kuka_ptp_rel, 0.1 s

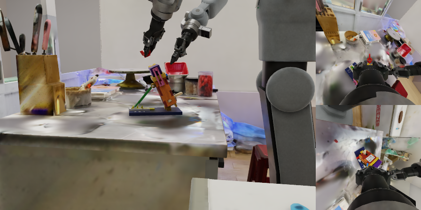R joints -115 -32 49 122 -26 12 3, 409 -111 193, 32 69 -65, 1 68 73, 0. L joints 130 56 -79 -110 -147 11 -18, 498 -52 232, 37 -56 -74, -47 -80 37, 24. Camera 256 1110 236, 17 -97 -18, -99 -17 0

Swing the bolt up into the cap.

R: PTP_REL {A1 -1.14, A2 1.14, A3 -0.18, A4 0.69, A5 2.14, A6 -1.95, A7 -0.08}
L: GRIP(0.0)
